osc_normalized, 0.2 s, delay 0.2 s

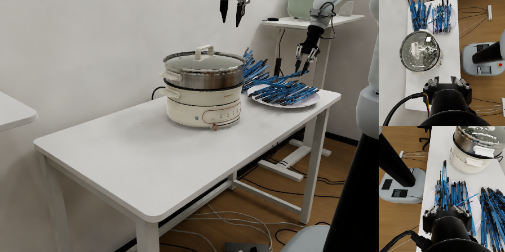R 429 -362 130, 5 45 -89, 100 0 6, 24. L 409 170 378, 17 -16 -97, -98 0 -18, 43. Camera -132 948 483, 61 -69 -40, -75 -66 0

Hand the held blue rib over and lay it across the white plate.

[0.004, -0.041, -0.056, 0.002, 0.001, -0.002, 1.00, -0.001, 0.035, -0.003, 0.000, 0.000, 0.000, 0.02]
